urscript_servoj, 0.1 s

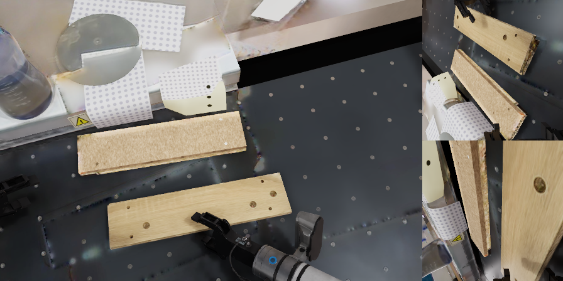R joints -29 112 -139 -117 -155 -22 270, 278 7 50, 66 62 -42, -57 5 -82, 49. L joints -30 -69 85 44 73 91 -4, 413 294 140, 32 -69 -65, -27 60 -76, 61. Camera 155 21 781, 38 -11 -92, -28 -96 0
servoj([-0.5052, 1.9543, -2.4241, -2.0480, -2.7011, -0.3764, 4.7119]) # right
rq_move(52) # right
servoj([-0.5299, -1.2047, 1.4918, 0.7706, 1.2683, 1.5825, -0.0629]) # left
rq_move(4) # left

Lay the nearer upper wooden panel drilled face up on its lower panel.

servoj([-0.5059, 1.9534, -2.4238, -2.0432, -2.6977, -0.3769, 4.7132]) # right
rq_move(51) # right
servoj([-0.5287, -1.2051, 1.4966, 0.7741, 1.2701, 1.5886, -0.0656]) # left
rq_move(2) # left
